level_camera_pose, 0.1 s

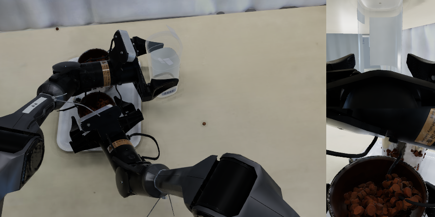R -156 778 408, -45 35 82, 88 0 48, 99. L 0 741 512, 93 21 31, -32 0 95, 99. Camera 836, -1 88 47, 100 1 0
R461694352455535582588500548099 L500685378593521531468500595099

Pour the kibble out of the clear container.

R461697351454537581587499550100 L499685378593521531468500595100
